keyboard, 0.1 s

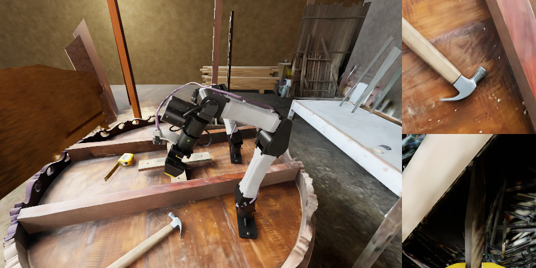R -19 580 1254, -10 99 -10, 80 14 58, 7. L -90 358 452, -47 88 3, 9 1 100, 94. Camera 663, 0 48 88, 100 0 0

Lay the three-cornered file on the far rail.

R> r12 x5
